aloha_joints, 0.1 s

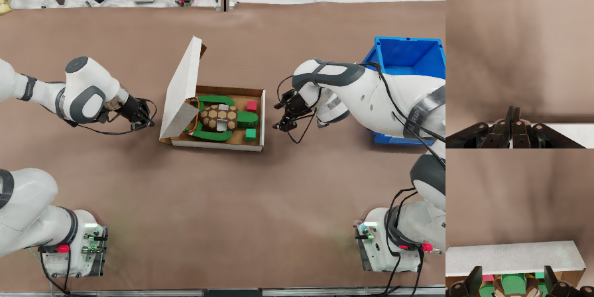R joints -82 -20 121 -141 92 144 59, 387 -171 82, 7 53 -85, -99 13 0, 76. L joints -129 -27 112 -152 15 163 -112, 382 289 53, -4 -40 -92, 100 -8 -1, 0. Camera -96 21 1036, 36 0 -93, -1 -100 0
[-2.245, -0.470, 1.952, -2.656, 0.253, 2.844, -1.959, 0.00, -1.437, -0.356, 2.106, -2.463, 1.606, 2.507, 1.038, 0.88]

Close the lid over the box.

[-2.357, -0.526, 2.067, -2.564, 0.264, 2.846, -1.946, 0.00, -1.437, -0.356, 2.106, -2.463, 1.606, 2.507, 1.038, 0.87]
